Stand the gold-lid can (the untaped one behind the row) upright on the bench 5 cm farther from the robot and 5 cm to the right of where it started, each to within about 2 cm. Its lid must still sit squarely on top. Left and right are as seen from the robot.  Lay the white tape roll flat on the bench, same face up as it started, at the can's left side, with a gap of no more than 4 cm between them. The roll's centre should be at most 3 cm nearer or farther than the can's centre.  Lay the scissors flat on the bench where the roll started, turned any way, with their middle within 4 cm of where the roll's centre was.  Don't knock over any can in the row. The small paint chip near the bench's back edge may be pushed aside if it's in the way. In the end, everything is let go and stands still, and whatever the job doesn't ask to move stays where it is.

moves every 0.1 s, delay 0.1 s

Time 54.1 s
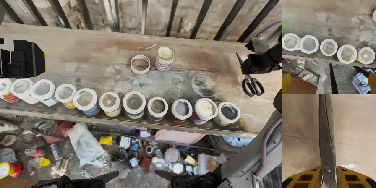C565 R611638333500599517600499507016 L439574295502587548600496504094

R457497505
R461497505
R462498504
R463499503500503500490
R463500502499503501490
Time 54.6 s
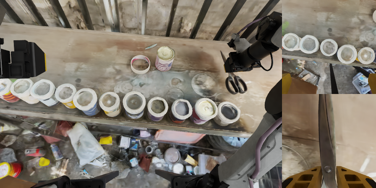C565 R594638336499599517600499510016 L439574295502587548600496504094

R461499503500503501490
R461499504500504500490
R462499503500504500490
R463505503500503500490
R468509502500503500490
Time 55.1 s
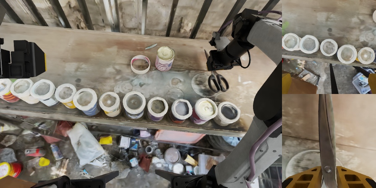C565 R576638337499599517599499510016 L439574295502587548600496504094

R473511501499504500490
R479510500499504500490
R488512501499503500490
R494514500
R498516499
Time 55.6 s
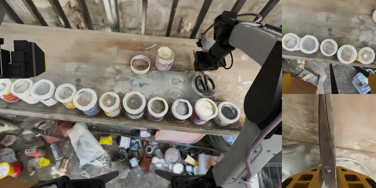C565 R566641338499598518600499509016 L439574295502587548600496504094

R498517498
R497518497
R497518498
R497520498
R497521497497501500490
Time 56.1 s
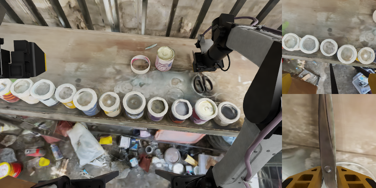C565 R566643339500598519600499508015 L439574295502587548600496504094

R498520496496501500490
R498518495495501500490
R499516496496500500490
R499516496496500500490
R499516496496500500490
R499515497496500500490
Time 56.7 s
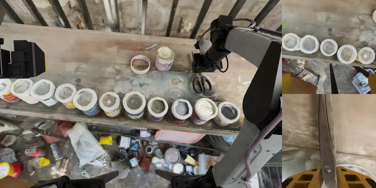C565 R565644339500598520600499507015 L439574295502587548600496504094

R499515497496500500490
R499512498497500500490
R500505499
hold
hold
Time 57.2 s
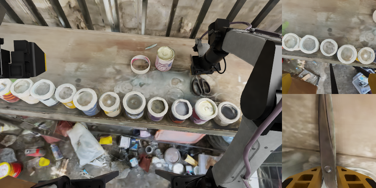C565 R565647338500599517600499507015 L439574295502587548600496504094

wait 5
R500501500500500500527
R500501500500500500527
R500501500500500500520
hold
hold
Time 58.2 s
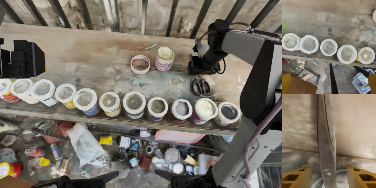C565 R565648338500599516600499507041 L439574295502587548600496504094

hold
R500489498
R500479497
R501462494
R501445494
R502428502507500500500
R503417507510500500500
R504422507510500499500
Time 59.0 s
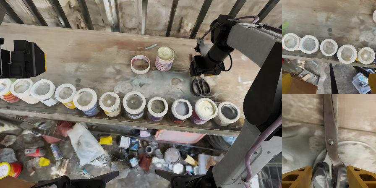C565 R565638331499600508600500507041 L439574295502587548600496504094

R504432504509500499500
R503452504508500500500
R503467504507500500500
R502476504506500500500
R502478503506500500500
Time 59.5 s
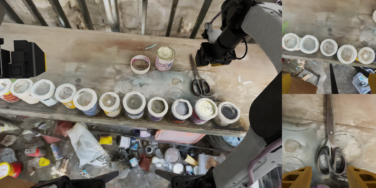C565 R565624332500599512600499507041 L439574295502587548600496504094

R503478504506500500500
R503478503506500500500
R502480504505500500500
R502485503504500500500
R502494501
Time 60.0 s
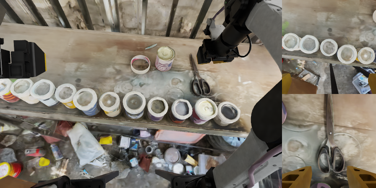C565 R565619333500599516600499507041 L439574295502587548600496504094

hold
R501502499
R501502499
R500502499
R500502499
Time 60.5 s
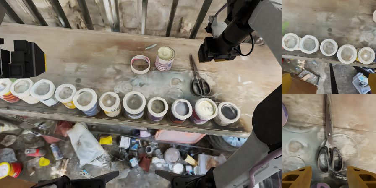C565 R565618333500598517600498507041 L439574295502587548600496504094

R499502499
R499502499
R499502499
R499502499
R499502499
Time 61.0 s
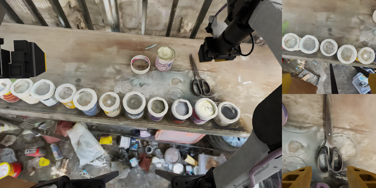C565 R565618333500598517600498507041 L439574295502587548600496504094

R500502499
hold
R499502499
hold
hold
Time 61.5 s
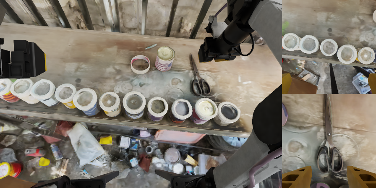C565 R565618333500598517600498507041 L439574295502587548600496504094

hold
hold
hold
hold
hold
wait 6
done
